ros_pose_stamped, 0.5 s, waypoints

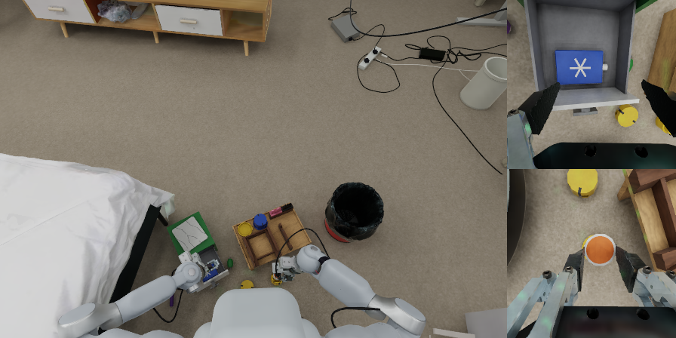R 309 -105 130, -1 36 -93, 100 1 -1, 38. L 338 213 145, 27 -11 -96, 46 -86 22, 95. Camera 46 -5 1562, 50 0 -87, -3 -100 -1
right_pose: {position: {x: 0.3089, y: -0.1047, z: 0.1297}, orientation: {x: -0.692, y: -0.698, z: -0.127, w: 0.133}}
right_gripper: {position: 0.0376}
left_pose: {position: {x: 0.3385, y: 0.2126, z: 0.1448}, orientation: {x: 0.957, y: 0.250, z: 0.117, w: 0.086}}
left_gripper: {position: 0.0951}

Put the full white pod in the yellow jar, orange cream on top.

right_pose: {position: {x: 0.3090, y: -0.1065, z: 0.1043}, orientation: {x: -0.689, y: -0.703, z: -0.121, w: 0.127}}
right_gripper: {position: 0.0000}
left_pose: {position: {x: 0.3421, y: 0.2252, z: 0.1344}, orientation: {x: 0.962, y: 0.244, z: 0.119, w: 0.020}}
left_gripper: {position: 0.0959}
